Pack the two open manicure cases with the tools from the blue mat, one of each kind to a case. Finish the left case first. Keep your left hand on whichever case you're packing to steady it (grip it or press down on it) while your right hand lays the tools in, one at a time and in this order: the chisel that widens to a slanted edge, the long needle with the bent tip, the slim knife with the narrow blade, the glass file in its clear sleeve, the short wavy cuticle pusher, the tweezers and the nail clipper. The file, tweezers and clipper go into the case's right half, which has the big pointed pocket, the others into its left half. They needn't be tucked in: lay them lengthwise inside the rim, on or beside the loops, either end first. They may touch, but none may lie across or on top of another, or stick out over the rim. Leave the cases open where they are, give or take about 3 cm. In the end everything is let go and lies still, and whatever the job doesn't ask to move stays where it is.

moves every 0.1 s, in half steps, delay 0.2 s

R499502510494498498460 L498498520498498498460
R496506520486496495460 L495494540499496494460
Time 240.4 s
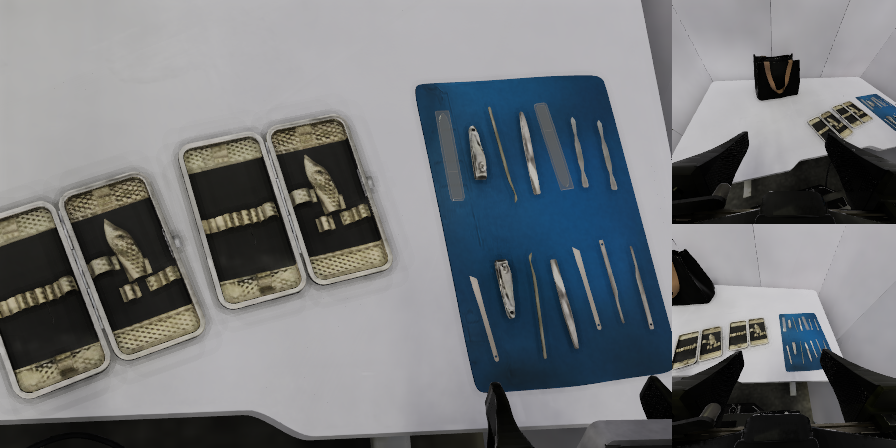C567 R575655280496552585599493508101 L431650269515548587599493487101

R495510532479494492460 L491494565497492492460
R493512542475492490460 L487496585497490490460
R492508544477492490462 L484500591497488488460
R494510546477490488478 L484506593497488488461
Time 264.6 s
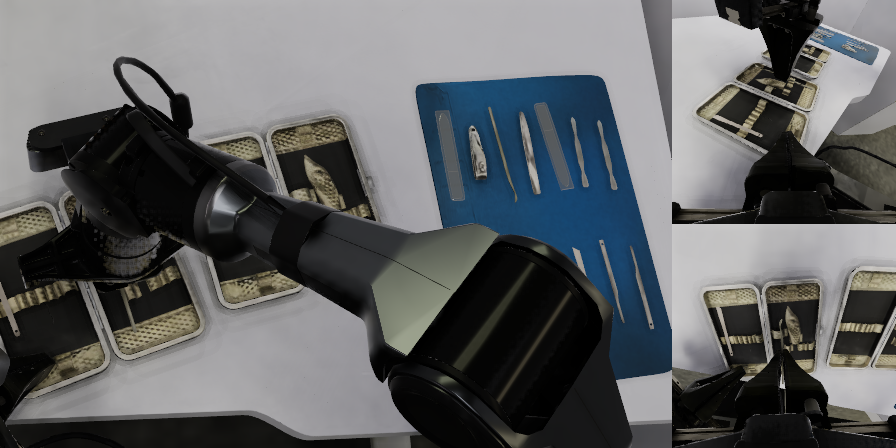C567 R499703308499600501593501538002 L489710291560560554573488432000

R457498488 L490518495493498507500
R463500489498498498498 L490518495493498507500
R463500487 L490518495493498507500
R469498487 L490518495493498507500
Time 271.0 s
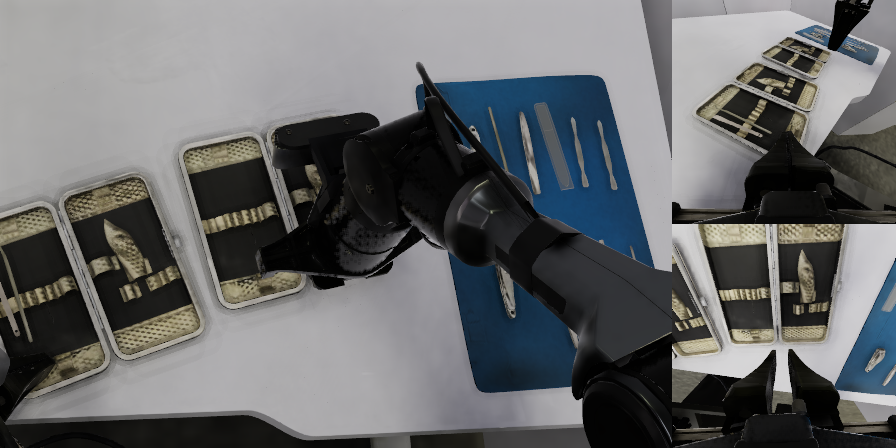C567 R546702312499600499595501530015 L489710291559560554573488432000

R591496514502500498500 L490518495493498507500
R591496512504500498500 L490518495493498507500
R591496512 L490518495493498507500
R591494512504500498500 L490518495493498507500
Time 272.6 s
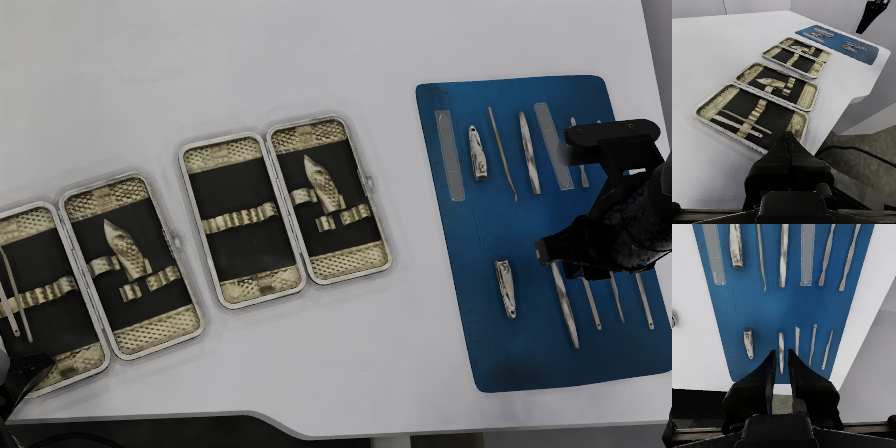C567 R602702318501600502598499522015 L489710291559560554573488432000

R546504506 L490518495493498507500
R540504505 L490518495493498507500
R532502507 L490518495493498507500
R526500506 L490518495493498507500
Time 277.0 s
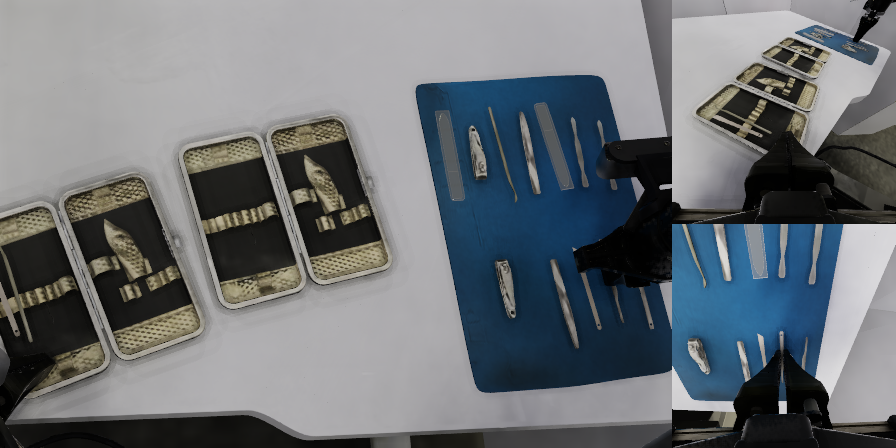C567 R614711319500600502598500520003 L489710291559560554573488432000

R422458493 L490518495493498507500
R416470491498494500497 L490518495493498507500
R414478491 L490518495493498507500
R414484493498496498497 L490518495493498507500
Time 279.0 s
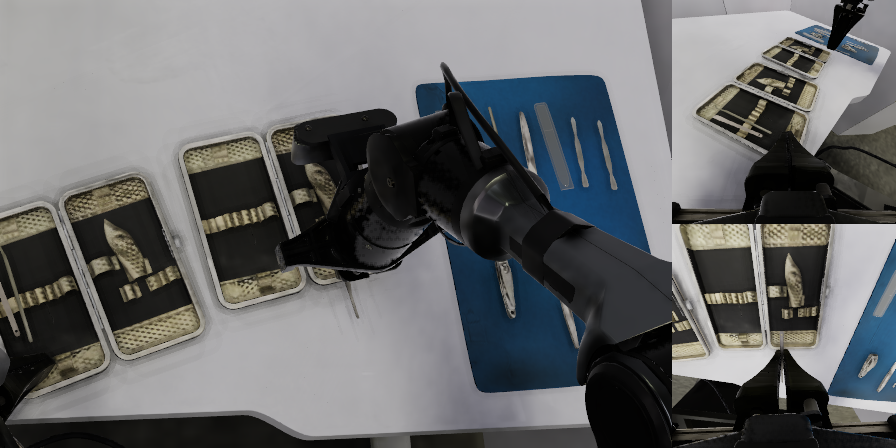C567 R546704314499600500595501532003 L489710291559560554573488432000

R410488496 L490518495493498507500
R410488496500496498497 L490518495493498507500
R410486496500496500497 L490518495493498507500
R410486496 L490518495493498507500
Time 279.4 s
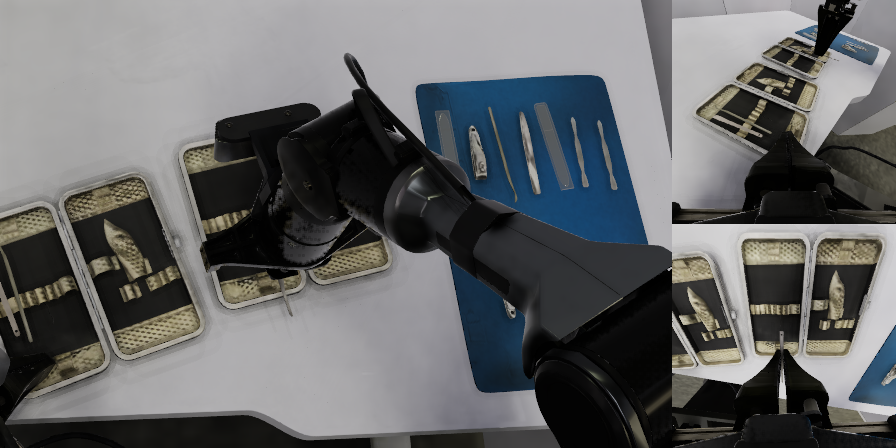C567 R531704313498600500594501534003 L489710291559560554573488432000

R412486497500496500497 L490518495493498507500
R410486494500496500497 L490518495493498507500
R410486494 L490518495495498508500
R410484492500496500497 L490518495495498508500
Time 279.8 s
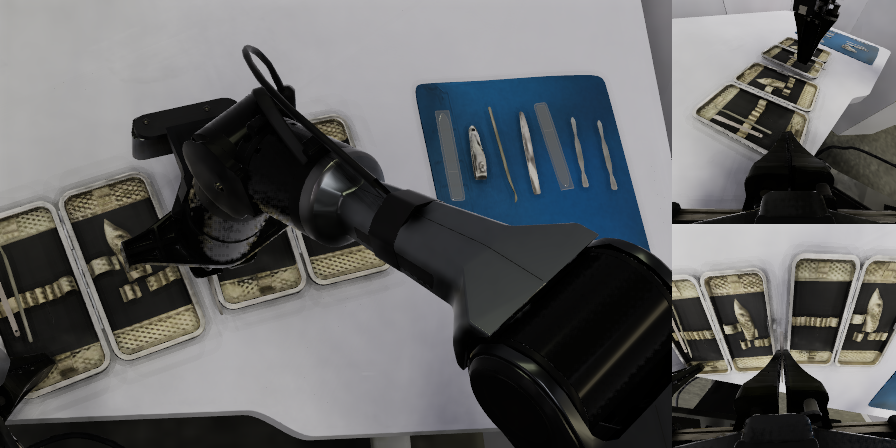C567 R517704312498600500593502537003 L489710291559560554573488432000

R410486492 L490518495493498507500
R412488493500496500497 L490518495493498507500
R418488493 L490518495493498507500
R440488495 L490518495493498507500
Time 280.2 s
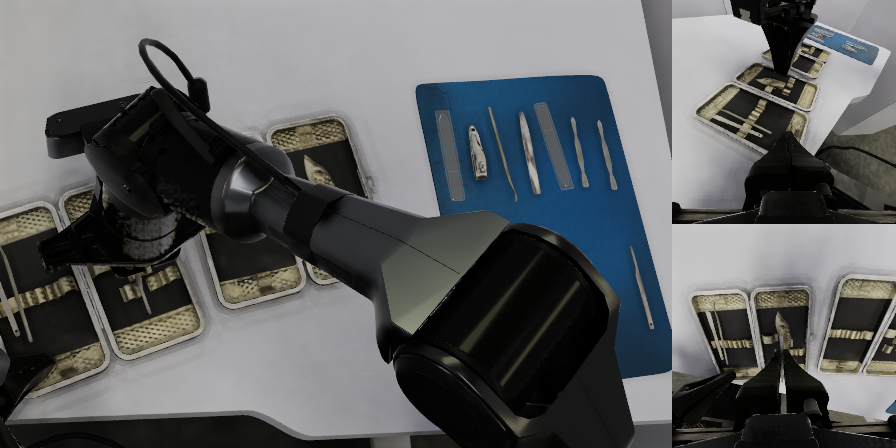C567 R502704311498600500592502539003 L489710291559560554573488432000

R450488496500498500497 L488518495493498507500
R458490496 L490518495493498507500
R460492497 L490518495493498507500
R464490497 L491518493493498507500
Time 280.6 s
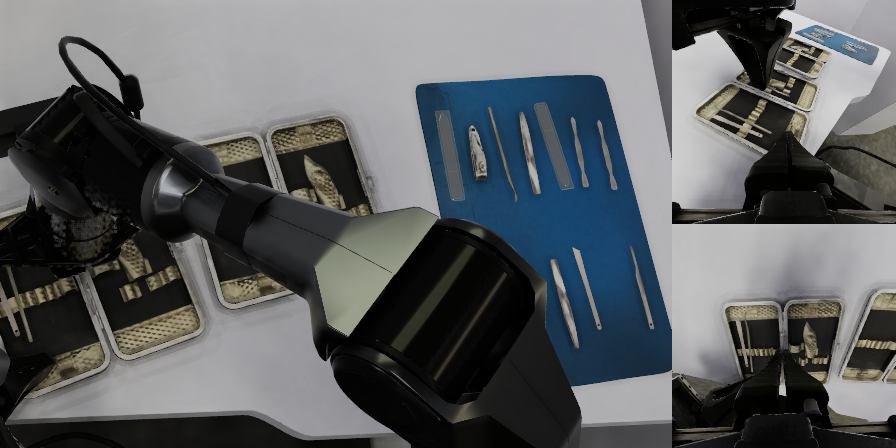C567 R492705311498600500592501540003 L489710291559560554573488432000

R470488497500498500497 L490518495493498507500
R478486498 L490518495493498507500
R482488498 L490518495493498507500
R482492498 L490518495493498507500
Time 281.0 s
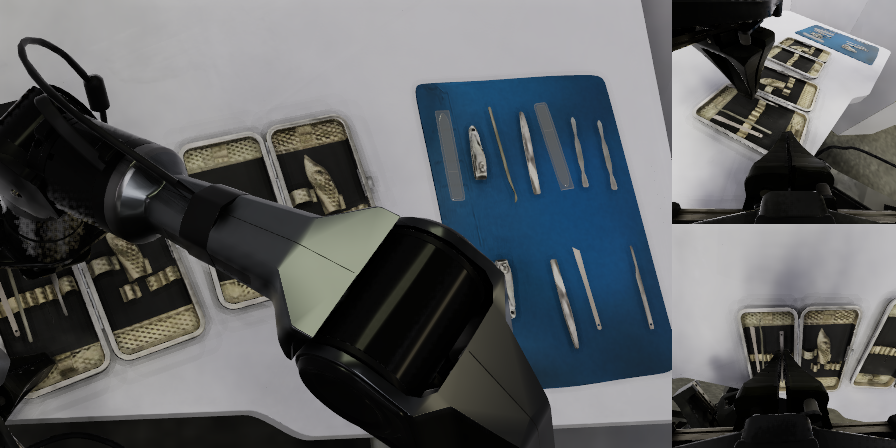C567 R487706310499600500591501541003 L489710291559560554573488432000

R480494498 L490518495495498508500
R482494497 L490518495493498507500
R486490497 L490518495493498507500
R490484499 L490518495493498507500
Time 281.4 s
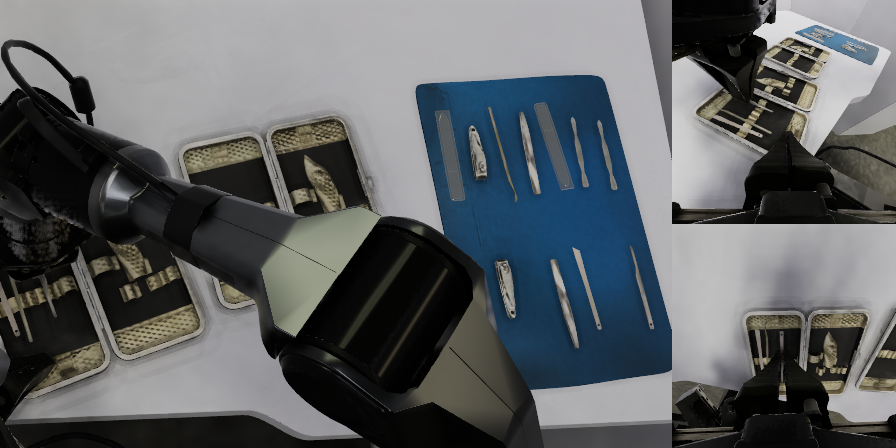C567 R485708310499600500591501541003 L489710291559560554573488432000

R492482501 L490518495493498507500
R492482501 L490518495495498508500
R494482499 L490518495493498507500
R494482499 L490518495493498507500
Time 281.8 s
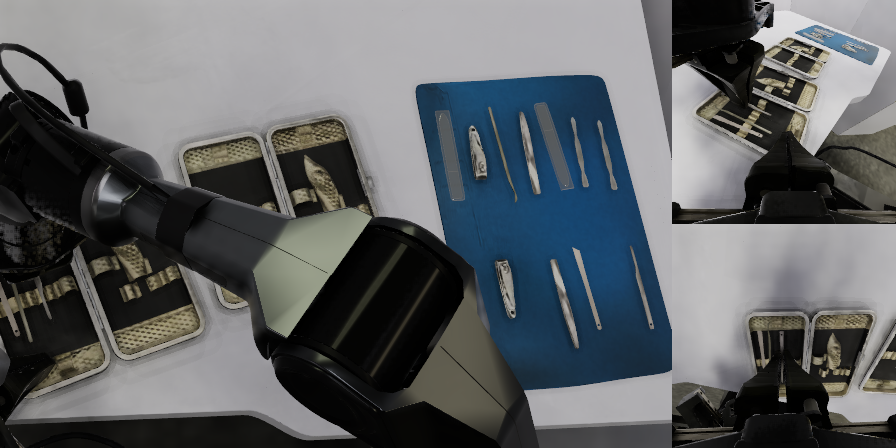C567 R484709310499600500591501541003 L489710291559560554573488432000

R496486500 L490518495493498507500
R498488500 L490518495493498507500
R498492500 L490518495495498508500
R498494502 L490518495493498507500
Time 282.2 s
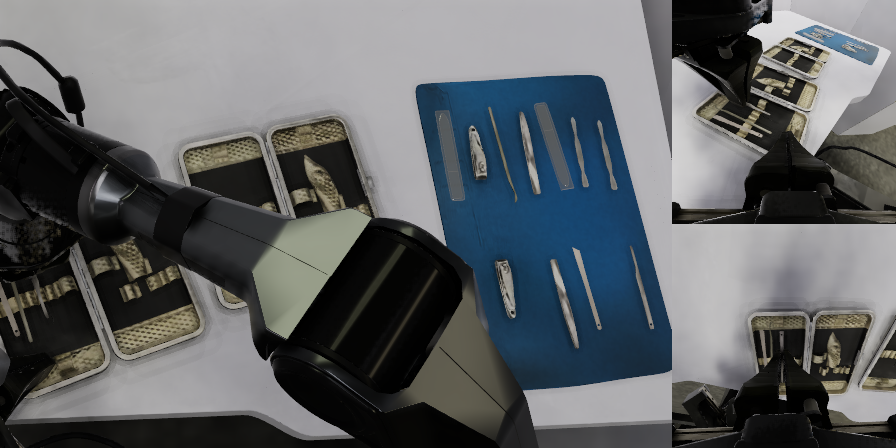C567 R484707310499600499591501541003 L489710291559560554573488432000

R498494502 L490518495493498507500
R498496502 L490518495493498507500
L490518495493498507500
L490518495495498508500
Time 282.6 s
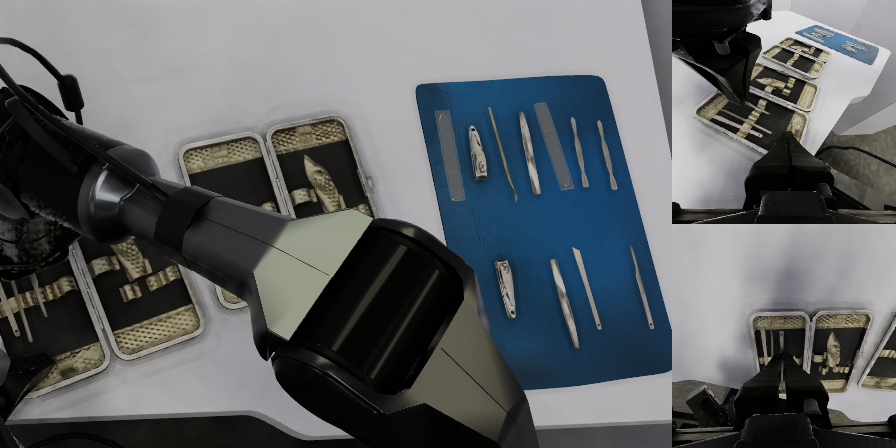C567 R484707310499600500591501541003 L489710291559560554573488432000

L490518495493498507500
R502512500 L490518495493498507500
R502522500502498498497 L490518495493498507500
R502526500 L490518495493498507500
R504528498 L490518495493498507500
R504524500 L490518495493498507500
R504520500 L488518495493498507500
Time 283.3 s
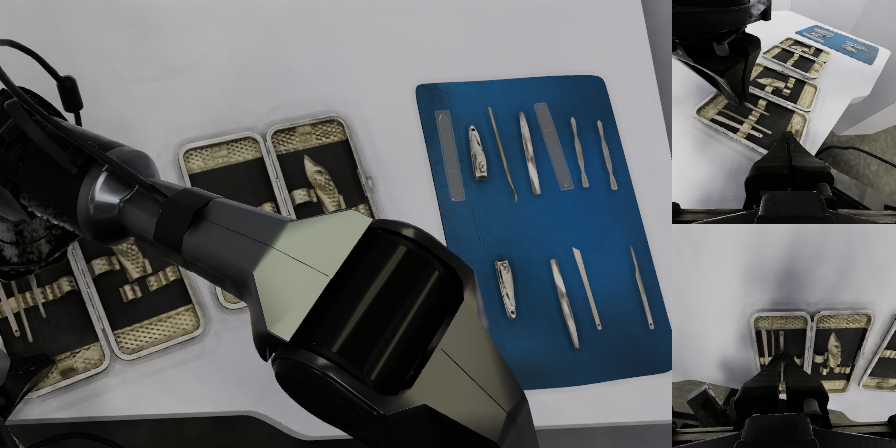C567 R483707310498600500591501541003 L489710291559560554573488432000

R504518500 L490518495493498507500
R504516500 L490518495495498508500
R504516500500498498514 L490518495493498507500
R506514501500498498507 L490518495493498507500
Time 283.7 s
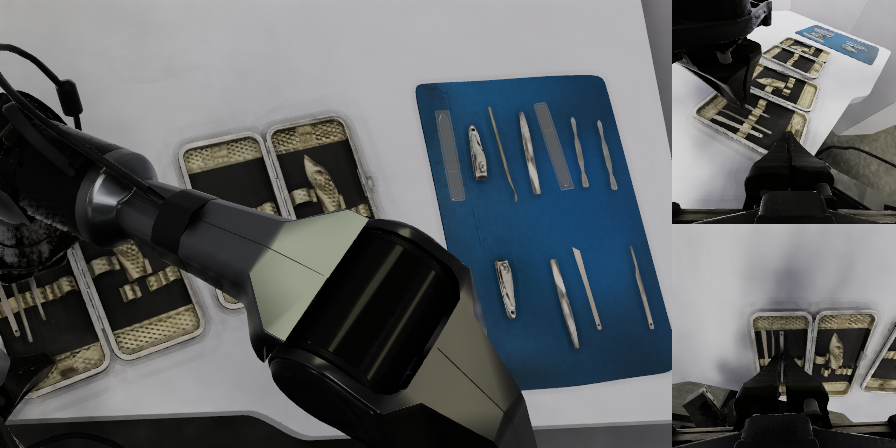C567 R483708310499600500591501542003 L489710291559560554573488432000

R504510500 L490518495493498507500
R502506502 L490518495493498507500
R502494502 L490518495493498507500
R502482500 L490518495493498507500
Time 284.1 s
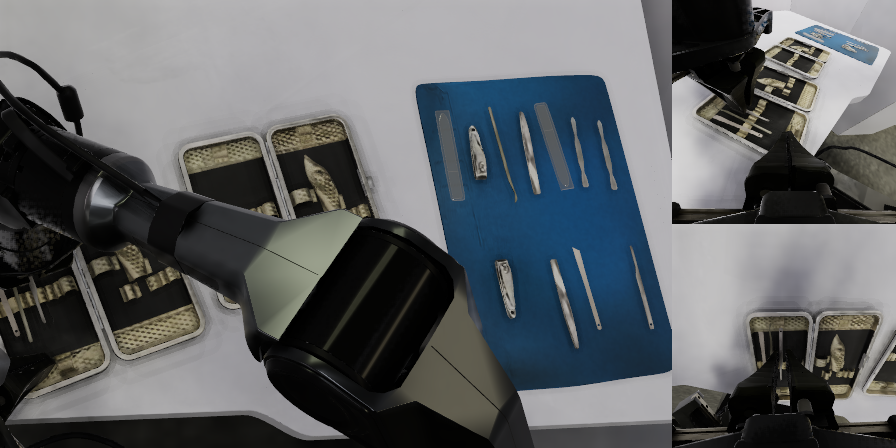C567 R484710310500600500591500542010 L489710291559560554573488432000

R506470502 L490518495493498507500
R510458505 L490518495495498508500
R535454515500504500514 L490518495493498507500
R558454525500506500514 L490518495493498507500
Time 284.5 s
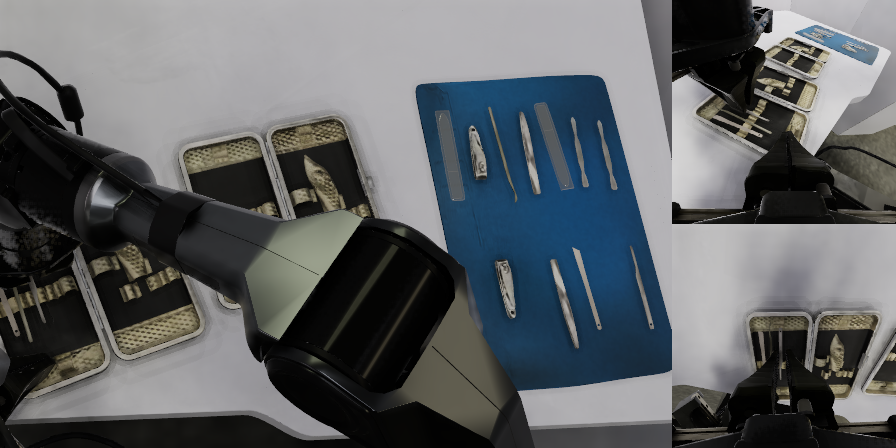C567 R484709310500600500591500542010 L489710291559560554573488432000

R574460530500506500508 L490518495493498507500
R584474533500506500500 L490518495493498507500
R586484533500506500500 L490518495495498508500
R583490535500506500500 L490518495495498508500
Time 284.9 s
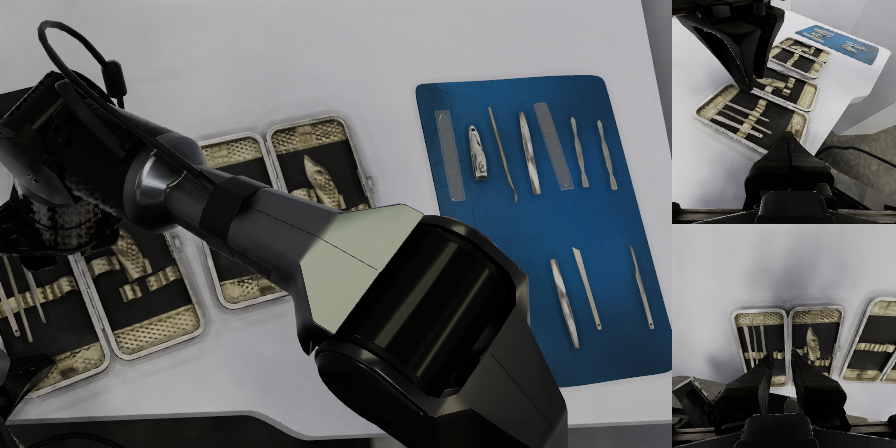C567 R492703313500600500592500539023 L489710291559560554573488432000

R579492537502506502500 L490518495493498507500
R579492539502506502500 L490518495493498507500
R579492537502506502500 L490518495493498507500
R579492537504506502500 L490518495493498507500
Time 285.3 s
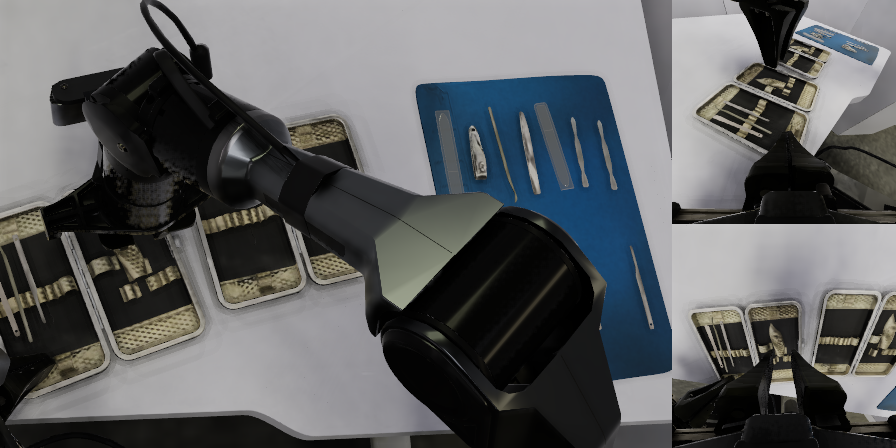C567 R506703317501600499594500535023 L489710291559560554573488432000

R581492537504506502500 L490518495493498507500
R579492537504506500500 L490518495493498507500
R581492537502506500500 L490518495493498507500
R581492537502506500500 L490518495495498508500
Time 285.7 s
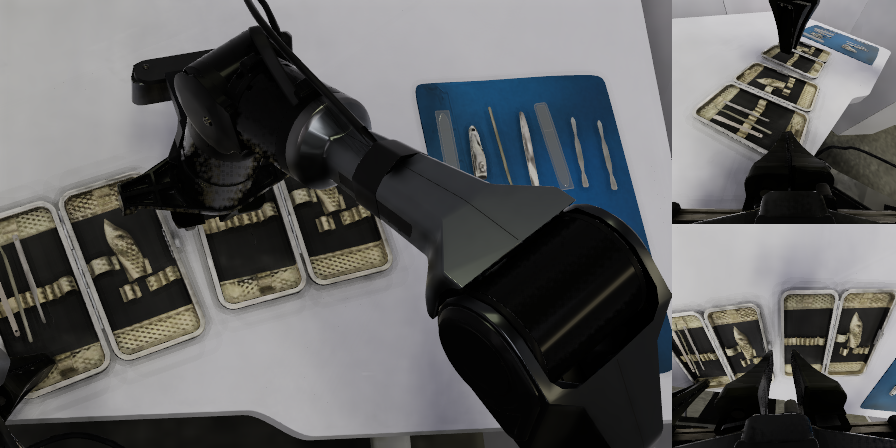C567 R519702323500600500595500531023 L489710291559560554573488432000

R581492537502506502500 L490518495493498507500
R581492535502506502500 L490518495493498507500
R583492535504506502500 L490518495493498507500
R581492535502506502500 L490518495493498507500
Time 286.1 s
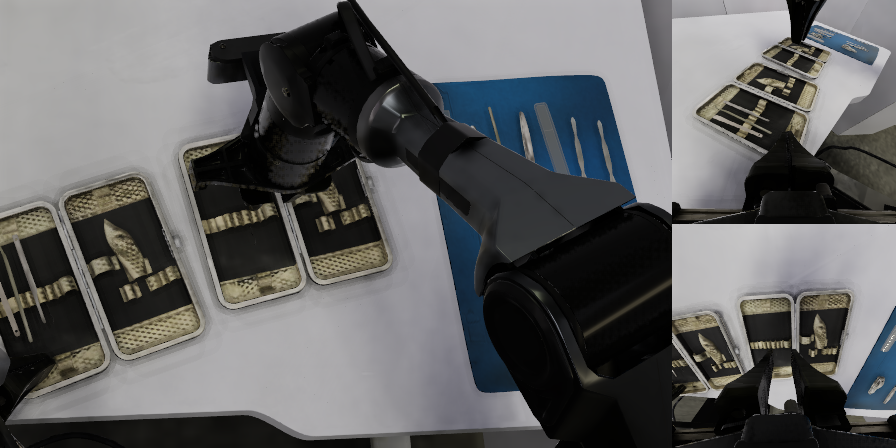C567 R533702328501600499596499527023 L489710291559560554573488432000

R579492535502506502500 L490518495493498507500
R581492535502506500500 L490518495493498507500
R579492535502506500500 L490518495493498507500
R579492535504506502500 L490518495493498507500
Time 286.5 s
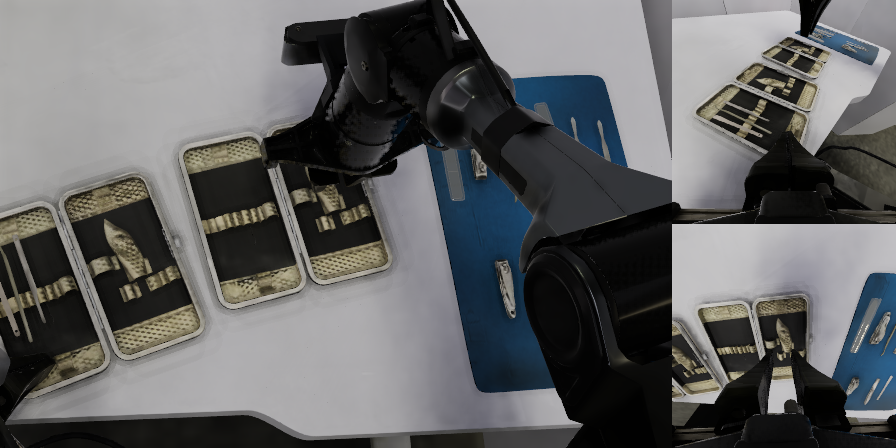C567 R546702333501600500597499524023 L489710291559560554573488432000

R581494537504506502500 L490518495495498508500
R579496537502506500500 L490518495493498507500
R571500536502506500500 L490518495493498507500
R560502531 L490518495495498508500
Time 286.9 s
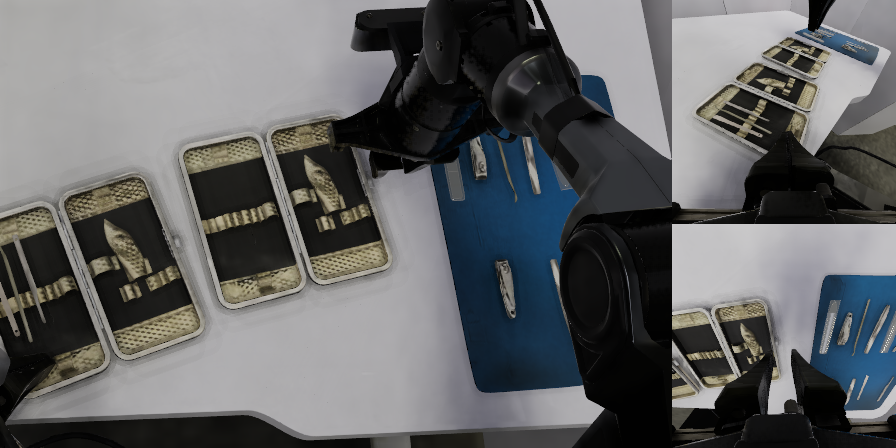C567 R560702338501600500598499520023 L489710291559560554573488432000

R550504524502504502500 L490518495493498507500
R542504522 L490518495493498507500
R535502519 L490518495493498507500
R527500518 L490518495493498507500
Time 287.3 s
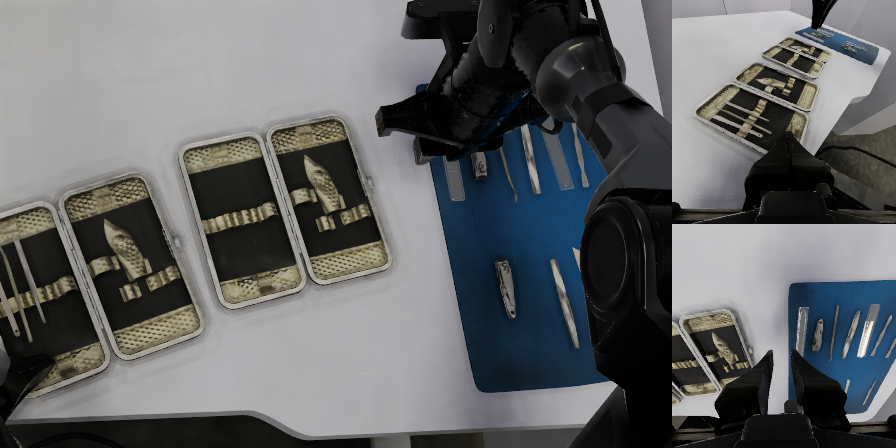C567 R569703342501600500599499517023 L489710291559560554573488432000

R521498516502502502500 L490518495493498507500
R517500515 L490518495495498508500
R515504513 L490518495493498507500
R513506511502504502500 L490518495493498507500
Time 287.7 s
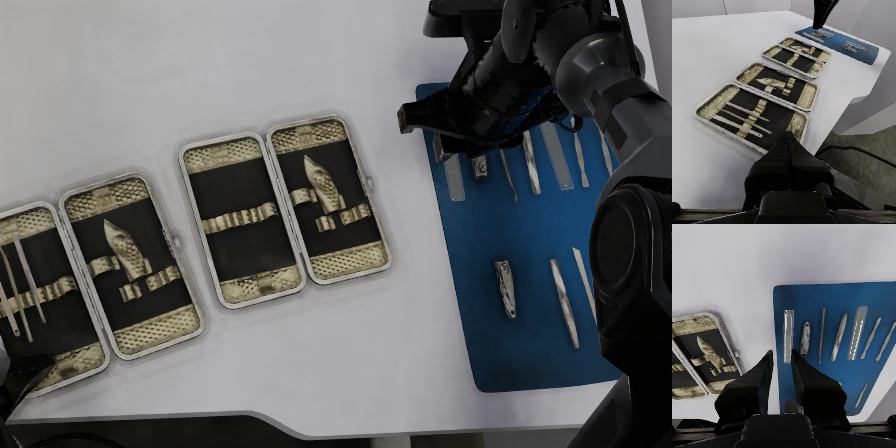C567 R574704344501600500599499517023 L489710291559560554573488432000

R513506513 L490518495493498507500
R507502513 L490518495495498508500
R505498510 L488518495493498507500
R501496510 L490518495493500507500
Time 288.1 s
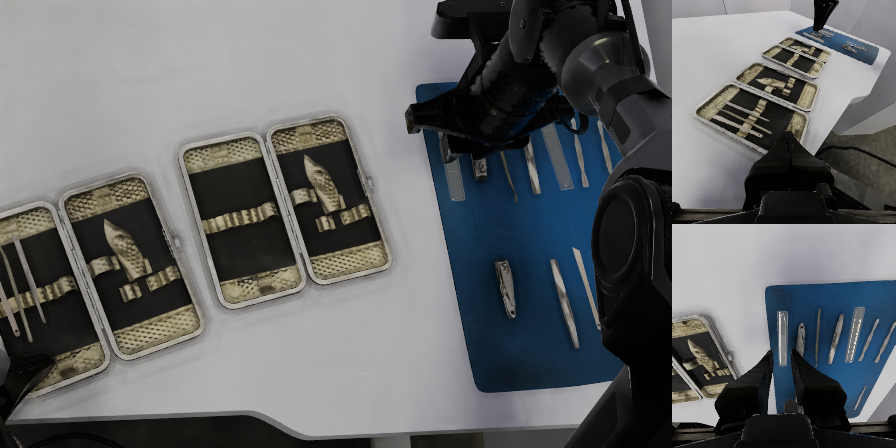C567 R576706344501600500599499516023 L489710291559560554573488432000

R501494510 L490518495495498508500
R501494510 L491518493495500508500
R501494508 L491518493493498507500
R501496506 L490518495493498507500
R500498504 L490518495493498507500
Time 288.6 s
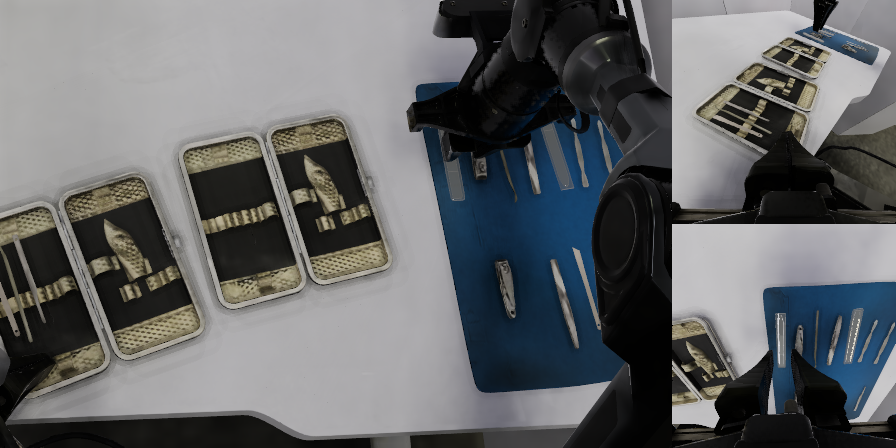C567 R576706345501600500599499516023 L489710291559560554573488432000

L490518495493498507500
L490518495493498507500
L490518495495498508500
L490518495493498507500
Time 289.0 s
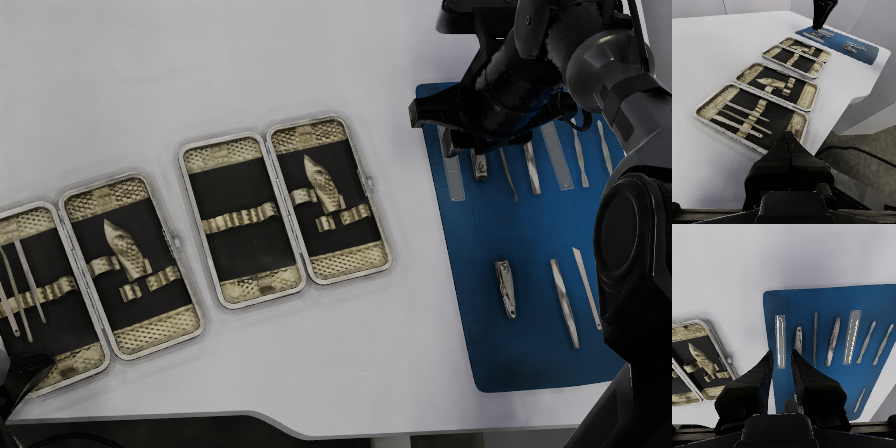C567 R576706346500600501599500515023 L489710291559560554573488432000

L490518495493498507500
R498520502 L490518495493498507500
R496540502500498500500 L490518495493498507500
R496548500 L490518495493498507500
R496548496 L490518495493498507500
R497532492 L488518495495498508500
R497518492 L490518495495498508500
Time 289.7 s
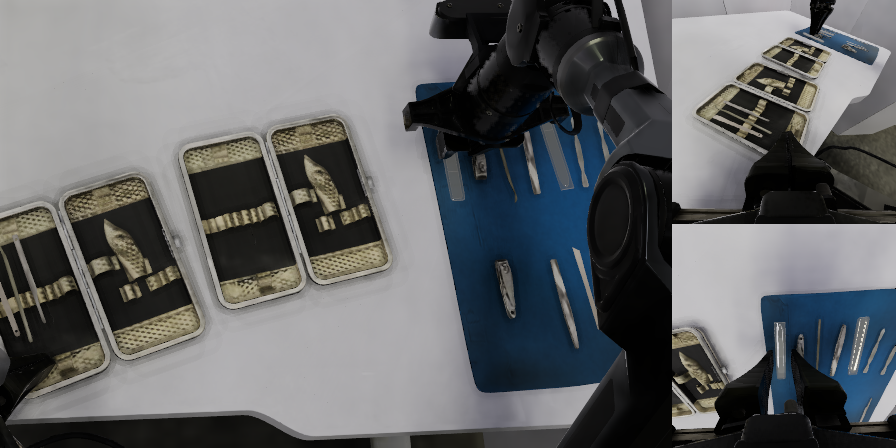C567 R576711347500600502599500515023 L489710291559560554573488432000

R497510492 L490518495493498507500
R497510492 L490518495493498507500
R497510492 L490518495493498507500
R497510492 L490518495493498507500
R497510492 L490518495493498507500
R497510492 L490518495493498507500
R499510492496498500476 L490518495495498508500
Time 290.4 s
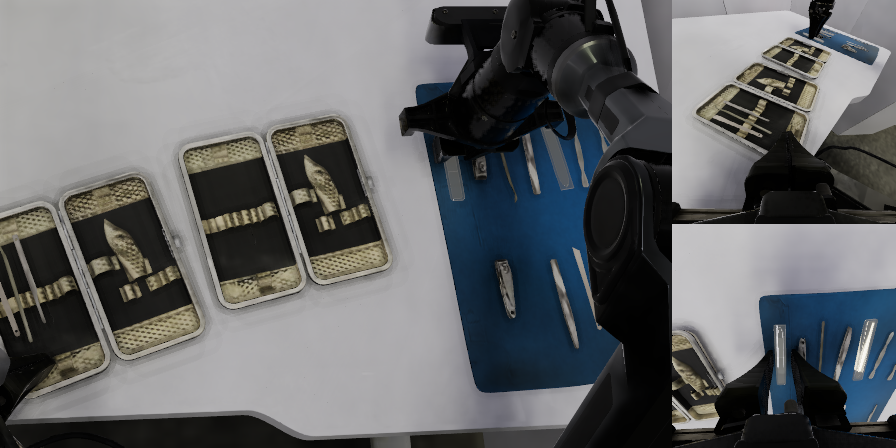C567 R576713347500600502599500515023 L489710291559560554573488432000

R499510492496500500476 L490518495493498507500
R505510492496500498488 L490518495493498507500
R505510492496500498488 L490518495493498507500
R505496492496500498488 L490518495495498508500
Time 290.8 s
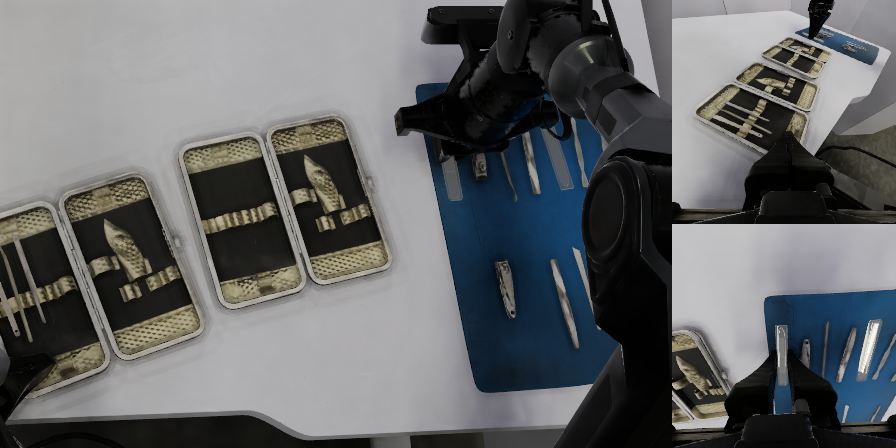C567 R575712347499600503599500516013 L489710291559560554573488432000

R505482492 L490518495495498508500
R497468490 L490518495493498507500
R489454489498498498490 L490518495493498507500
R464446479498494498490 L490518495495498508500
R440442475502492500490 L488518495493498507500
R428446472502492500490 L490518495493498507500
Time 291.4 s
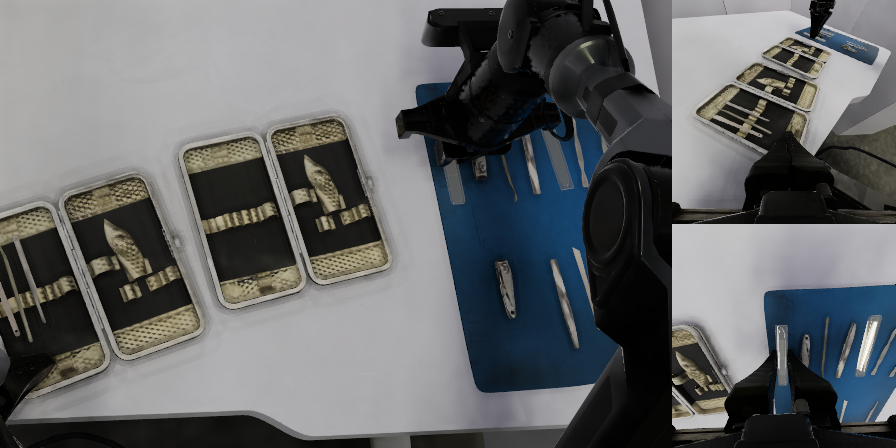C567 R574711345500600501599500516013 L489710291559560554573488432000

R422458471502492500490 L490518495493498507500
R420468469502492500490 L490518495493498507500
R420474469502494500490 L490518495493498507500
R420476469502494500490 L490518495495498508500
